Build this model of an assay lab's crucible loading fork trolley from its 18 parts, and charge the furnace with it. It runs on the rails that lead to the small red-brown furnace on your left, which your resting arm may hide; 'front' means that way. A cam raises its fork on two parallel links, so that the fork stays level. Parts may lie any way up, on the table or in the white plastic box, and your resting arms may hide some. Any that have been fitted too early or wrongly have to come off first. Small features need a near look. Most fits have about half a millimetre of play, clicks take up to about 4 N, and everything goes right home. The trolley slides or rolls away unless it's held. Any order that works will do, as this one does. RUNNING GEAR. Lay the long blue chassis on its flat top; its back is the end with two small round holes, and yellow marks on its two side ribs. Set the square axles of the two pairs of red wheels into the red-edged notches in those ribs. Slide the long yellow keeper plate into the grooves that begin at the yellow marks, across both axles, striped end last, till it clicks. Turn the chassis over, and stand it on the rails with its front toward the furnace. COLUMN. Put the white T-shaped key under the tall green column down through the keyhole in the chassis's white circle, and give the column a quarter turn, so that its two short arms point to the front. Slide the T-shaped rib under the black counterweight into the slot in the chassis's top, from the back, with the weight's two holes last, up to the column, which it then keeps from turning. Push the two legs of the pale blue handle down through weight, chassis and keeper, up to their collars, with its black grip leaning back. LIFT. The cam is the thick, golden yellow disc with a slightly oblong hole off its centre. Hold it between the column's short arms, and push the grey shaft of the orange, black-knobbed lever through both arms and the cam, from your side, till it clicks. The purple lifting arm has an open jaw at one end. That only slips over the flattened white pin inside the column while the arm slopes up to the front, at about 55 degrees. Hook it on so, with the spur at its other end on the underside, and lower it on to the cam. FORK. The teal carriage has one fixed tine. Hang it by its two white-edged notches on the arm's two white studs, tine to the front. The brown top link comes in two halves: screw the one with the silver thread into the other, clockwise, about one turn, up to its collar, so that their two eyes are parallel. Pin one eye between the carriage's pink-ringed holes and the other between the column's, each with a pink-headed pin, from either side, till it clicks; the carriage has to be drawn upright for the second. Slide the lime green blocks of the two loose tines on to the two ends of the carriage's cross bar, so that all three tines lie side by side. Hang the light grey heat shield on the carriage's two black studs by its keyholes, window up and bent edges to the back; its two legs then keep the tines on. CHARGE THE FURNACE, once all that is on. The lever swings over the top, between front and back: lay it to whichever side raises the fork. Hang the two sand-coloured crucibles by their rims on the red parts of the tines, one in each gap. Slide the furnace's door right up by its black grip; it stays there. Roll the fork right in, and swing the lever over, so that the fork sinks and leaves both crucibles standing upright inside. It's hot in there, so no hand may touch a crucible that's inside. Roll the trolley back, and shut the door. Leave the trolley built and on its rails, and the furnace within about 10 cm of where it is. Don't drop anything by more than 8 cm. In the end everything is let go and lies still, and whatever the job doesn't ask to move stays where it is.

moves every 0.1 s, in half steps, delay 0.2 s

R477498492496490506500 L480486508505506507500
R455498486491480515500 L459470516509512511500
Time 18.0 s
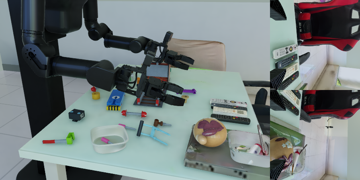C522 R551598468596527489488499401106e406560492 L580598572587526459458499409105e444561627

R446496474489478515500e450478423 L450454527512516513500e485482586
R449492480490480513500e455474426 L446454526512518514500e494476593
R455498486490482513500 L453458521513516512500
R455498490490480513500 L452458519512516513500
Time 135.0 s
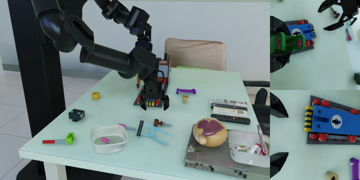C522 R524636521513586550599494484081e442540468 L511605569492585448409516539036e461536667

L521494461486488512490
L518498469489490511490
L519498462486490514490
L514498466489492511490
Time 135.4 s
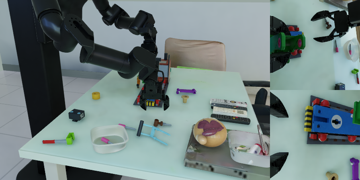C522 R524636521513586550599494484081e442540468 L515605560488578438404508528036e463543659

L514504475491494506490
L511508478491494506490
L510510481492494507490
L506504487495498504490
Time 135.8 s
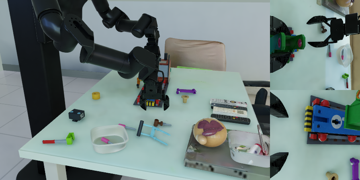C522 R524636521513586550599494484081e442540468 L517607555486572432403503523036e463546655

L503506492
L500508496
L498512494
L498514494
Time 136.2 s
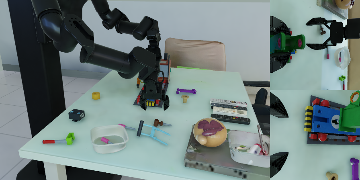C522 R524636521513586550599494484081e442540468 L519608554486571431402502522036e463547653

L498514494
L499506496
L498500494
L498498494
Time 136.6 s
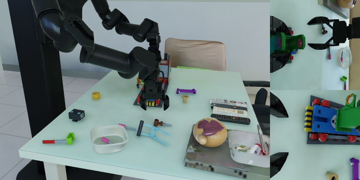C522 R524636521513586550599494484081e442540468 L518611554486571431402501522036e463548652

L498498494
L498498494
L498498494
L499498496
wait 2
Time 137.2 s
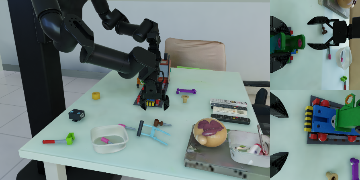C522 R524636521513586550599494484081e442540468 L518611554486571431402502522036e463548652

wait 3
L499500503
L500500504498498501490
L500506504
L502512506
L504516505
L503516501
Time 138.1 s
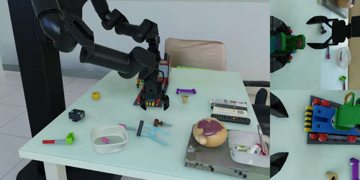C522 R524636521513586550599494484081e442540468 L518611553486570430402502522036e462548652

L500516500
L501518504
L501510504
L501508502
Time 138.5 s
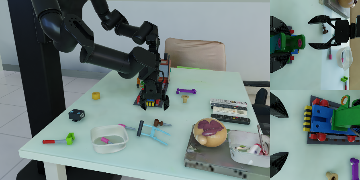C522 R524636521513586550599494484081e442540468 L518614554486570430402502521036e462549651

L503510501
L503512501
L503510501
L501508502
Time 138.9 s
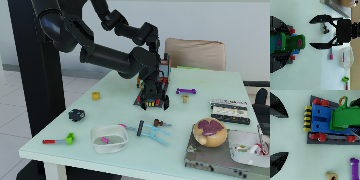C522 R524636521513586550599494484081e442540468 L518616554486570430402502521036e462549650

L501506502
L503508501
L503508501
L501506502
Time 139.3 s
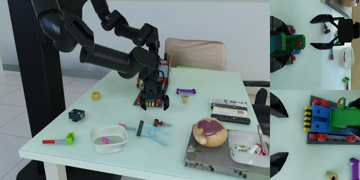C522 R524636521513586550599494484081e442540468 L518617554486570430402502521036e462549650

L501506504
L501504504
L501504504
L501506504
L501504504
L500500500
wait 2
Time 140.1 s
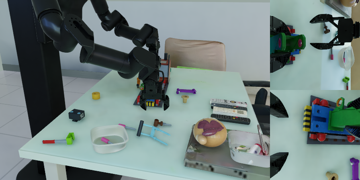C522 R524636521513586550599494484081e442540468 L518617553486570430402502521036e462550650

hold
hold
L500500500500500500516
L500500500500500500516
L500500500500500500514
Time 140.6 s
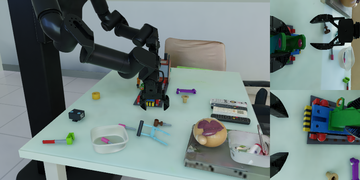C522 R524636521513586550599494484081e442540468 L518617553486570430402502521036e462550650

L500500500498502501506
L500500500
hold
hold
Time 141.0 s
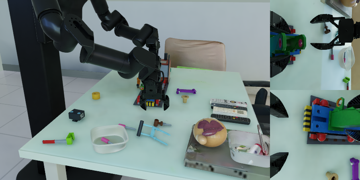C522 R524636521513586550599494484081e442540468 L518618553486570430402502521050e462550650

hold
hold
hold
hold
hold
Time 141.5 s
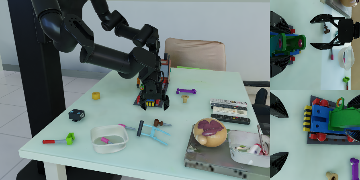C522 R524636521513586550599494484081e441540467 L518617553485570430402502522050e462549650

R474486495499500503500 L504480520
R449470491497502503500 L507460538
R435468488494504502500 L515452552
R432470493494504502500 L512450551
R431470494497504503500 L512450551
R432476491497504503500 L511448539501496497513
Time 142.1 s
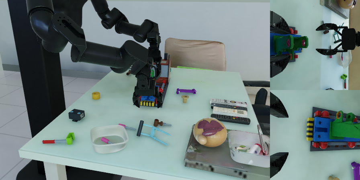C522 R514631518513587547598495482081e434539460 L519610560485569429403501522050e461546655

R428486488494504502500 L506448526501492497513
R425488491494504502500 L503446518500492500509
R451492496 L503466512
R453496495497502503500 L501484504501488497500
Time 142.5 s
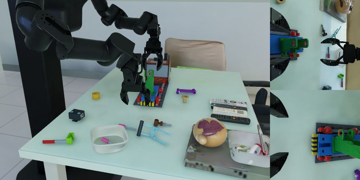C522 R498626516513590543598496478081e422535452 L520598567488569429402501518062e459542662

R442498489495504504500 L495494498502478499500
R425498489495506504500 L490492496500476500500
R452498493 L492492497498486501500
R450500494499502503500 L494496496500486500500e485500506
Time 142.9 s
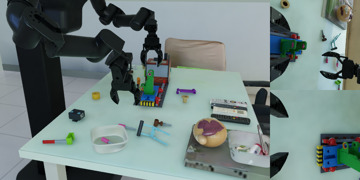C522 R488626513513591539597497476081e415533448 L520596567497570429400502505062e455542664

R442500489496504501500 L499498496500480500500e477504503
R423502486493504505500 L491498495500478500500
R450500494 L494498496500486500500
R451500496497502503500 L494496496500486500500
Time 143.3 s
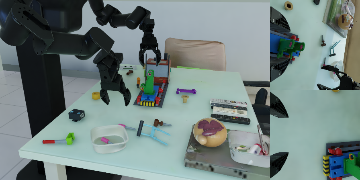C522 R478626512513592537596497474081e409530445 L520595566505570428400501495062e451543664

R438500491497506503500 L499498496500478500500
R422500488496506506500 L491498493498476501500
R451500492 L495498498500486500500
R452500493497502503500 L495498498500486500500
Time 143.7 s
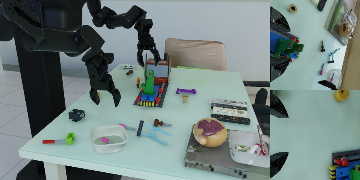C522 R467625510512593534596499471081e403526443 L519595565514570430402501481062e446546662

R439500488494504502500 L499498496500480500500
R421502487493504505500 L491498493500476500500
R448502495 L497498497500486500500
R447500496497504503500 L491498495498484501500
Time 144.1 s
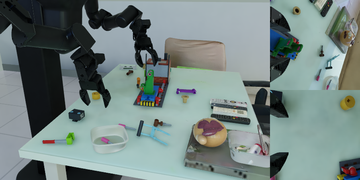C522 R454625507511595530595499468081e397520440 L518595564525570433406501466062e439549658

R437500489497506503500 L494500496500474500500
R433502490496504506500 L489498494500478500500
R442500491495502504500 L488498492500476500500
R439500492497502503500 L490500491500466500500
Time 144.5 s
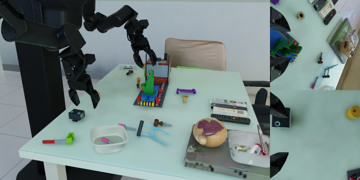C522 R444625505510596527594500465081e392515439 L517595563534570437412501453062e432552652

R441502492497504503500 L483498485497464503500
R450500494 L484498487497466503500
R471500499 L487498488499466503500
R489500500e493502503 L484500487499464503500
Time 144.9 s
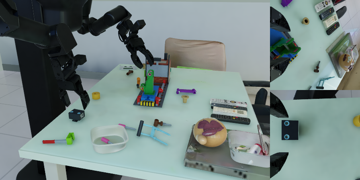C522 R435625503510596525593500463081e390511438 L516595562547570446424501435062e423556642

Re493508505 L484498487498464501500
R497500503 L482500488499466503500e451492442
L482502488499466503500e457490448
L485502491498464501500
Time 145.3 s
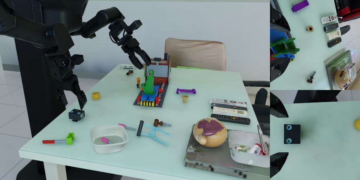C522 R432625503510596525593500463081e388510437 L514595560559570460444500417062e412556627

L482512488499464503500
L484520492501466502500
L491540493501476502500
L491556493501486502500e503500514
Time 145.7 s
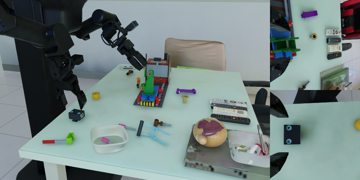C522 R432625503510596525593500463081e388510438 L512596559568570477469499405062e406555621

L494550500501492502500e508502520
L498540501
L503532503
L503530503e526508528
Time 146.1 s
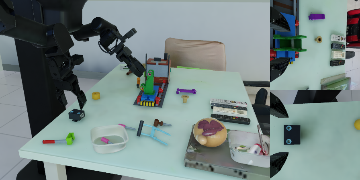C522 R432625503509596525593500463081e388510438 L511605557569570484479498402062e408555624

L503524503e533510534
L506514504
L506510500
L509510501e532508521
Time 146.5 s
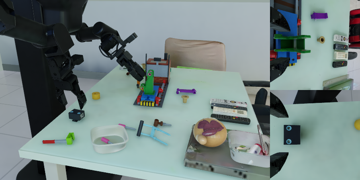C522 R432625503509596525593500463081e388510438 L511610557569571484479498402062e411556627

L511512500e539508527
L514510503
L508510499
L504506500e520504513
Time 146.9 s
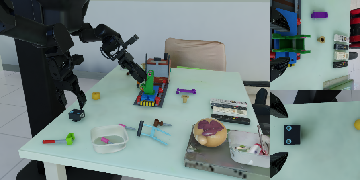C522 R432625503509596525593500463081e388510438 L513612557569571484479498402062e416557631

Le519502514
L503500503
hold
L500502504
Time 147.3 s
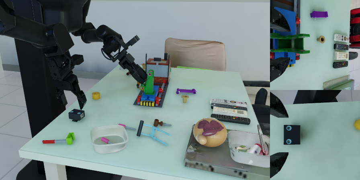C522 R432625503510596525593500463081e388510438 L514612556569570484478498402062e419558632

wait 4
L513512499500498500500
L523520497
L526518494500496500500
L522514495e540506508
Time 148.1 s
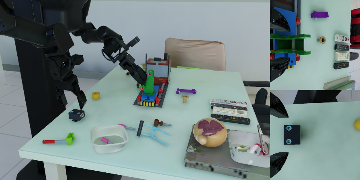C522 R432625503510596525593500463081e388510438 L515615557569571484479499402062e421558632

L517512495e544504519
L518510497
L513508495
L507506497
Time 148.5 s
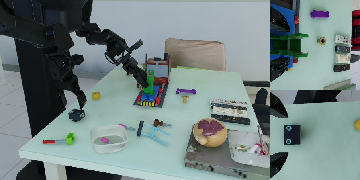C522 R432625503510596525593500463081e388510438 L519618556569571486481499402062e426559633

L507504497e524500512
L511506496e531500513
L514508497
L507504495500502500460
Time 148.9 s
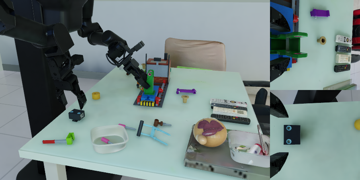C522 R432625503510596525593500463081e388510438 L520619556569571486481499402062e429560633

L503500497500502500460
L501498497500500500460
L501498497499500498460
L501498497499500498460
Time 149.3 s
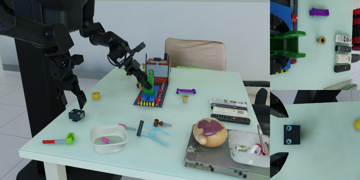C522 R432625503510596525593500463081e388510438 L521620556569571486480499402042e431560634

L501498497500500500460
hold
hold
hold
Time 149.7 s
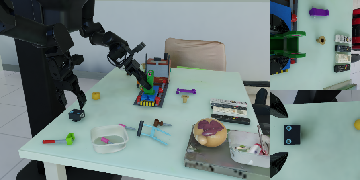C522 R432625503510596525593500463081e388510438 L521620555569571486480500402042e431560634

hold
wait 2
L500498500500514500490
L499498498500528500490
L503500503499534498490
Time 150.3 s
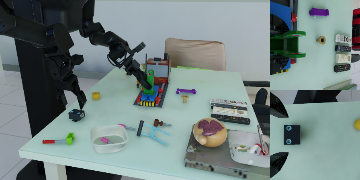C522 R432625503510596525593500463081e388510438 L521620555568571483477499403042e433559636

L503500501499534498490
L501498502502532499490
L501500502502532499490
L501498502502534499490
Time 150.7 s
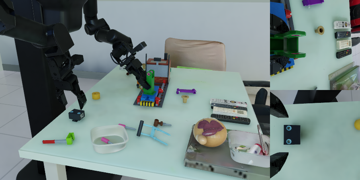C522 R432625503510596525593500463081e388510438 L521620554562571466454498411042e440556646

L500500500502534499490
L500500500501534497490
L501500502501534497490
L501500504502532499490
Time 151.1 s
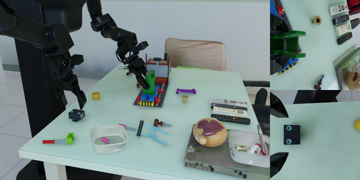C522 R432625503510596525593500463081e388510438 L520620554552570452434498425042e448551654

L501500502502532499490
L501500502502532499490
L501500502502532499490
L501500502500534500490
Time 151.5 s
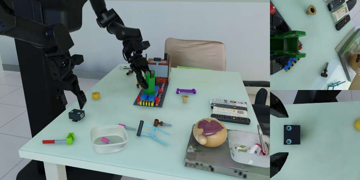C522 R432625503510596525593500463081e388510438 L520620554539571441418498443042e456546659

L501500502499534498490
L501502504501532497490
L501502502502532499490
L501500502502532499490
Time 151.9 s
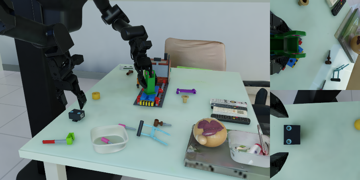C522 R432625503510596525593500463081e388510438 L519620553524570433406499465042e463541661

L501500502500532500490
L501500504500532500490
L501502504502532499490
L501502504502532499490
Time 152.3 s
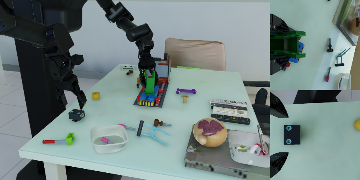C522 R432625503510596525593500463081e388510438 L519620553507570429401498488042e469538661

L501502502500534500490
L501500502500534500490
L501500502500532500490
L503500501500518500490
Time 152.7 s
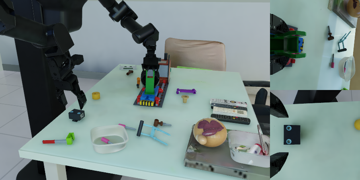C522 R432625503510596525593500463081e388510438 L518620554492571430401499510042e474537658

L502502499
hold
hold
hold
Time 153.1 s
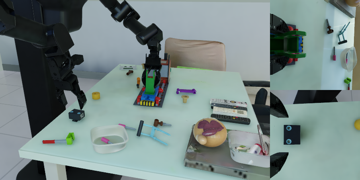C522 R432625503510596525593500463081e388510438 L519620554484571431402499521042e477537656

hold
hold
hold
L500502500
L500504500
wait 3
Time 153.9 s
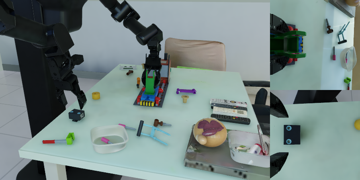C522 R432625503510596525593500463081e388510438 L518620554484570431402499521042e477537656

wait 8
R501518504
R503532507
R501532508
R502526506
R503522503
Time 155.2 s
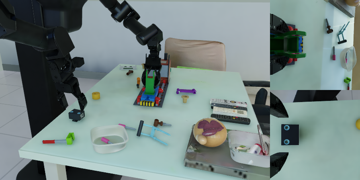C522 R432630504509596525593500463081e388514439 L518620554484570431402499521042e477537656

R503520503
R503516503
R501510502
R501510502
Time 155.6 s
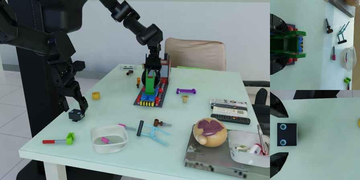C522 R433633505509596525593500463081e388517441 L518620554484570431402499521042e477537656

R503514501
R501516504
R501510502498500501460
R500502500498500501460
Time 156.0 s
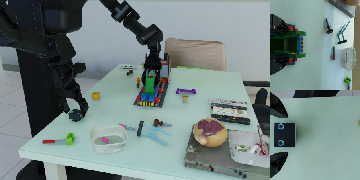C522 R433636506510596525593500463081e388519442 L518620554484570431402499521042e477537656

R502500499500500500460
R502500499500498500460
R502500499500498500460
R502500499500500500460
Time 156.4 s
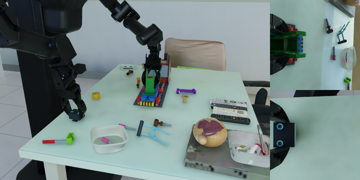C522 R433636506509597524593501463056e388520442 L518620554484570431402499521042e477537656

hold
hold
hold
hold
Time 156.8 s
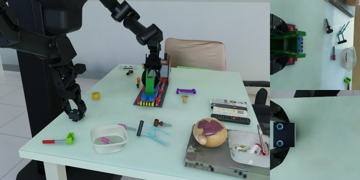C522 R433636506509597524593501464056e388520442 L518620554484570431402499521042e477537656

hold
R504472499
R506444500
R537452511
R561474518500496500490
R573484520
R574490522501496497490
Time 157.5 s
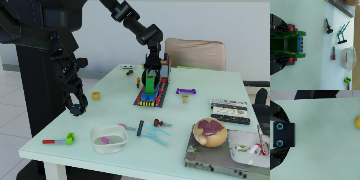C522 R439629507507597524593501464056e391520441 L518620554484570431402499521042e477537656

R573494520
R574496518499496498490
R573496520499494498490
R573498520
